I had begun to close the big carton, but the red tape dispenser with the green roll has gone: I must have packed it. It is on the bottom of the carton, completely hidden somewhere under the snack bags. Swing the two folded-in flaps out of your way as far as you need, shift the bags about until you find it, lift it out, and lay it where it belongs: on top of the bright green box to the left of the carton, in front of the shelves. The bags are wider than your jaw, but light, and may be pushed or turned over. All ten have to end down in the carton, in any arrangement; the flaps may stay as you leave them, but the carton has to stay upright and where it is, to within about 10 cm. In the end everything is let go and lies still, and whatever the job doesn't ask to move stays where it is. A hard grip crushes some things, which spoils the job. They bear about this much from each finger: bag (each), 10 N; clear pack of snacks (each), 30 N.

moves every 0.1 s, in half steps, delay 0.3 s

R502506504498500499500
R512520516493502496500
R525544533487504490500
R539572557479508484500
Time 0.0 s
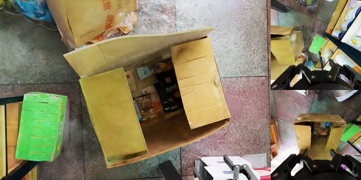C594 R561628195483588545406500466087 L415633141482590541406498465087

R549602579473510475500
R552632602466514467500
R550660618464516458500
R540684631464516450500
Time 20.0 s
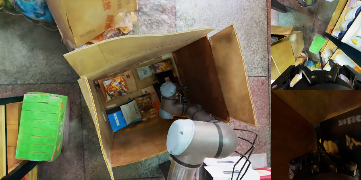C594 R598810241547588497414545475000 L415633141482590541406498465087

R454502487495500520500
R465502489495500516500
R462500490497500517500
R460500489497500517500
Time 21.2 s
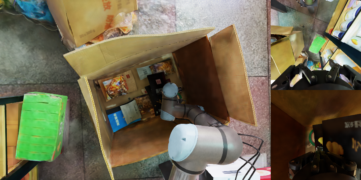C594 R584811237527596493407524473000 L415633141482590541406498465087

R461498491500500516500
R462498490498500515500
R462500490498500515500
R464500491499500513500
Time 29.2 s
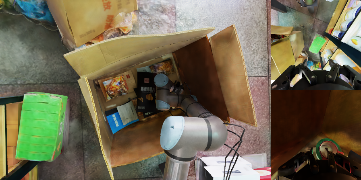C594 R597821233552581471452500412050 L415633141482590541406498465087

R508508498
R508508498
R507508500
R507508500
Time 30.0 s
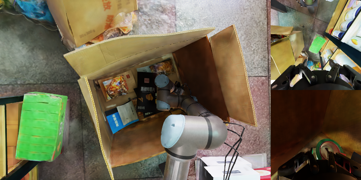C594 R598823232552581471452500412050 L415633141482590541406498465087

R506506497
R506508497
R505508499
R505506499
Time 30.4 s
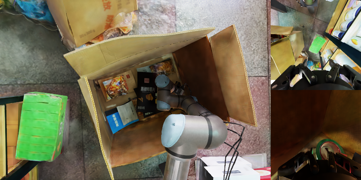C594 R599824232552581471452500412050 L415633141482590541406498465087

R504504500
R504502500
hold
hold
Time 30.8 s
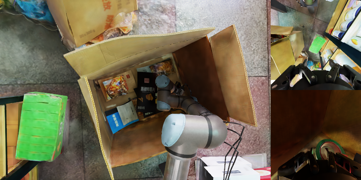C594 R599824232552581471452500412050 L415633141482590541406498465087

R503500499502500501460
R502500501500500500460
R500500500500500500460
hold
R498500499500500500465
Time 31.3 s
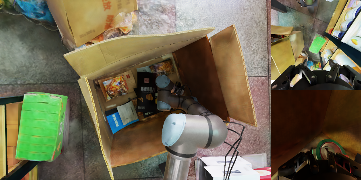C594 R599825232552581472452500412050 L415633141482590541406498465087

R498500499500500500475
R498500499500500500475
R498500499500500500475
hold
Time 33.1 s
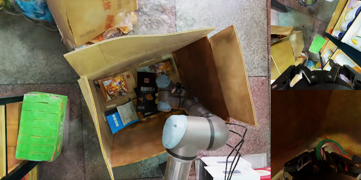C594 R599818232552581472452500412025 L415633141482590541406498465087

R455338522500468500490
R446328526501460498490
R456366521501468498490
R452362523501464498490
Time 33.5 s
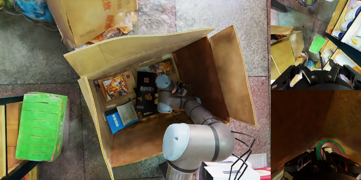C594 R595802233553581475459499409025 L415633141482590541406498465087

R448358526502462501490
R440344528502456501490
R435332529502452501490
R449368524501462498490
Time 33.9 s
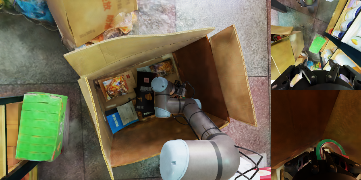C594 R590787236556581483471499404025 L415633141482590541406498465087

R447364525501462498490
R447358525501460498490
R438344527500456500490
R431332523500452500490
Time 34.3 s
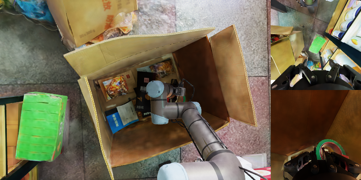C594 R582767239558581494491500400025 L415633141482590541406498465087

R446368517500462500490
R441366515500460500490
R433364508500458500490
R422352504500452500490
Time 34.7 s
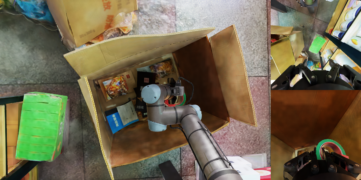C594 R575749242558581505509500400025 L415633141482590541406498465087

R411342495500446500490
R430376494501456498490
R424374488503454499490
R418372485503452499490
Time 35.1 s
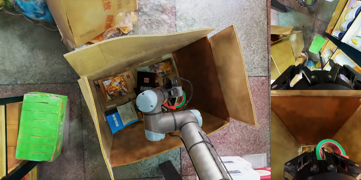C594 R567733243556581515526499404025 L415633141482590541406498465087

R409360482502448501490
R399348479502442501490
R422382483500456500490
R419378481500454500490
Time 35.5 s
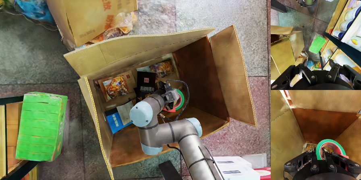C594 R557717242552581526545500411025 L415633141482590541406498465087

R417374480500452500490
R406362478500446500490
R398350476500442500490
R420380482501454498490
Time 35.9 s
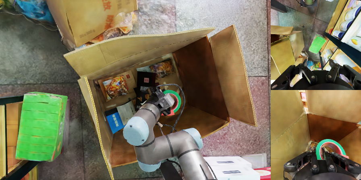C594 R548704240547581535561500420025 L415633141482590541406498465087

R419376481503454499490
R416372482503452499490
R406358478502448501490
R397348478502442501490
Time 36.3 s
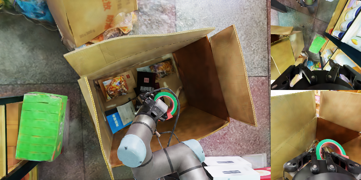C594 R537688237538581544576500435025 L415633141482590541406498465087

R420380482500456500490
R419376481500454500490
R415372479500452500490
R405360477502448501490
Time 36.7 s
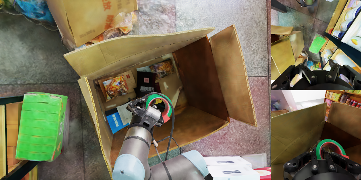C594 R526673235528581551588500453025 L415633141482590541406498465087

R391354472502444501490
R412386477502456501490
R404388475503456499490
R392392470503456499490
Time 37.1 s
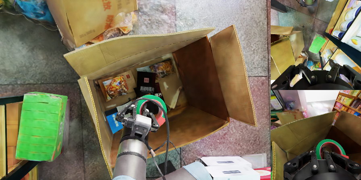C594 R514656232515581556597500474025 L415633141482590541406498465087

R375390465503454499490
R389408468500460500490
R408428472500470500490
R429448480500478500490
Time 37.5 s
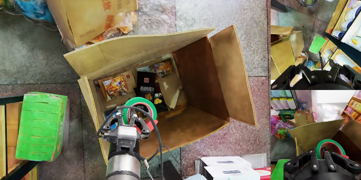C594 R503644229506581558600500490025 L415633141482590541406498465087

R443462483500482500490
R451468486500486500490
R452472486500486500490
R454474487500488500490
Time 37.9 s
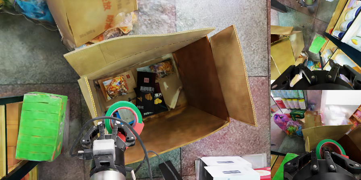C594 R492635226497581558600500504025 L415633141482590541406498465087

R456476488502488501490
R458476489502488501490
R458476489502488501490
R458476489500488500490
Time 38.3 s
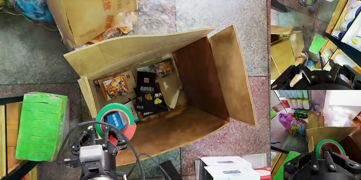C594 R485632224494581558599500511025 L415633141482590541406498465087

R456476488500488500490
R459476488500490500490
R460476489500490500490
R462478490501490498490
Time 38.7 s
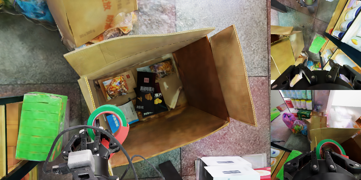C594 R481629223491581558599500515025 L415633141482590541406498465087

R467480490501492498490
R468482491500492500490
R474484492502494501490
R478486494502494501490
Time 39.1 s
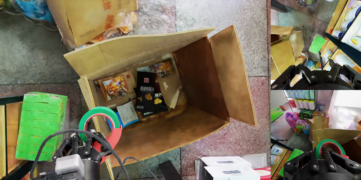C594 R475627221489581557598500520025 L415633141482590541406498465087

R478486494502494501490
R480486495
R481486496500494500490
R481488496
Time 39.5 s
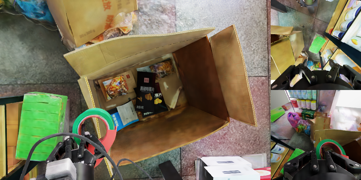C594 R473625220487581557598500522025 L415633141482590541406498465087

R484490495
R486490496500496500490
R488490497
R488490497
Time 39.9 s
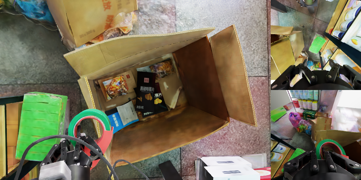C594 R470624220486581557597500524025 L415633141482590541406498465087

R489492498500496500490
R490492497
R490492497
R492494498
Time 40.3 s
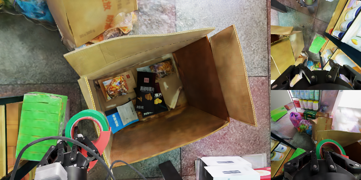C594 R469623219485581556597500525025 L415633141482590541406498465087

R492494498
R492494498503498499490
R492492498
R492492498
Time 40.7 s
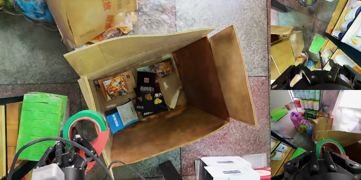C594 R468623219485581556597500526025 L415633141482590541406498465087

R493492500502498501490
R493492500
R493492500500496500490
R493492500
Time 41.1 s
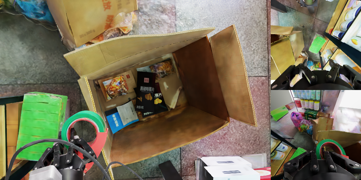C594 R467623218485581556596500527025 L415633141482590541406498465087

R496494500
R496496500
R497496501
R497496501
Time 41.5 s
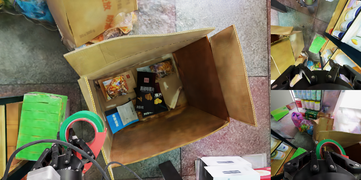C594 R466622218484581556596500528025 L415633141482590541406498465087

hold
hold
hold
hold
hold
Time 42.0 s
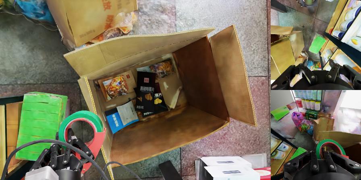C594 R466622218484581556596500528025 L415633141482590541406498465087

hold
R492508502
R465530512
R423568525
R372612537
R321666543499502502490
R347642534
R315686525
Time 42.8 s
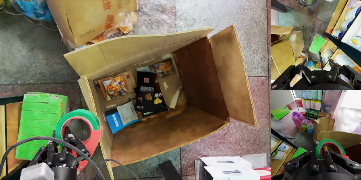C594 R461625220484581556596500529025 L415633141482590541406498465087

R290730508
R328694503
R303744481
R354686481
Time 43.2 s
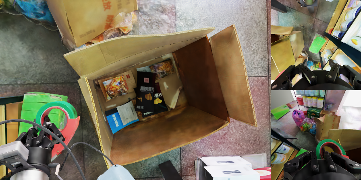C594 R438647224483582555596500528025 L415633141482590541406498465087

R330738458
R374684462
R351740438
R391686449
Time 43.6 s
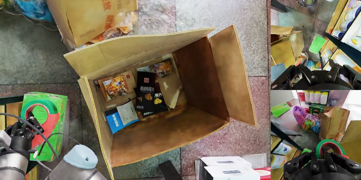C594 R417673223483582555596501528025 L415633141482590541406498465087

R374738423
R407684437
R397728413
R401752395
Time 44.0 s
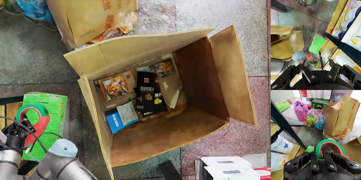C594 R402696217484582555596501528025 L415633141482590541406498465087

R424704412
R433710404503500499490
R450686411
R462654425
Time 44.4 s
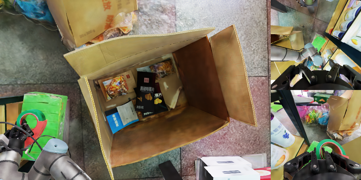C594 R390722207484582555596501528025 L415633141482590541406498465087

R475608447
R487566467
R494534483
R498516492
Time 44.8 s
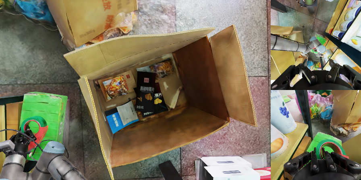C594 R383745197484581556596500528025 L415633141482590541406498465087

R499508497
hold
hold
hold
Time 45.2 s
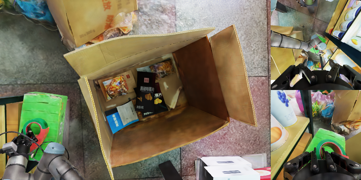C594 R382751194484581556596500528025 L415633141482590541406498465087

R500502500
R500502500
R500504500
R500506500
R500506500
R500508500
R500508500
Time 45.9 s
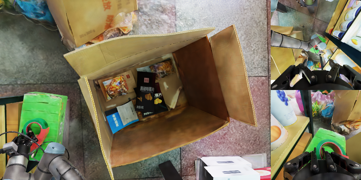C594 R382752194484581556596500528025 L415633141482590541406498465087

R500508500
R500508500
R500508500
R500508500
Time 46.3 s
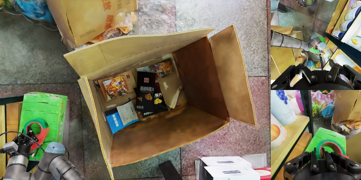C594 R382753194484581556596500528025 L415633141482590541406498465087

R500508500
R500508500
R500508500
R500506500
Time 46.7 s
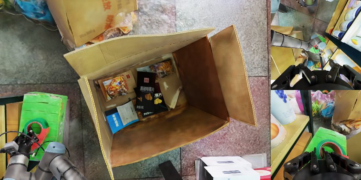C594 R382754194484581556596500528025 L415633141482590541406498465087

R500506500
R500508500
R500508500
R500508500
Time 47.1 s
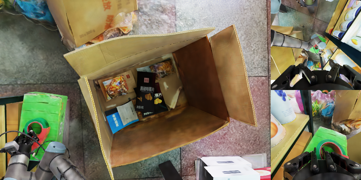C594 R382755194484581556596500528025 L415633141482590541406498465087

R500500500
hold
hold
hold
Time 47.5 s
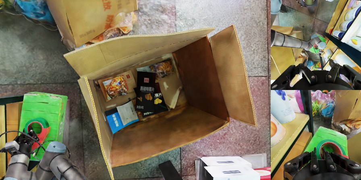C594 R382755194484581557596500528025 L415633141482590541406498465087

R500500500500500500525
R501498498500500500525
R501498498500500500525
R501498498500500500525
R500494496500500500518
R501490494
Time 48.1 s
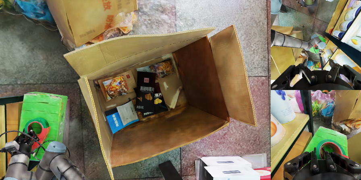C594 R382755194484581557596500528028 L415633141482590541406498465087

R504478486
R506468478
R511446465
R514430451
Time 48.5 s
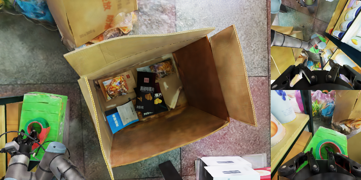C594 R382754193484581556596500528050 L415633141482590541406498465087

R517418443
R520410438
R514430452
R510452467
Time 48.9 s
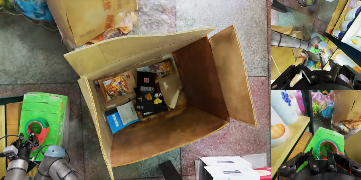C594 R383749189484581556596500528050 L415633141482590541406498465087

R505472482
R503486490
R502494497
hold
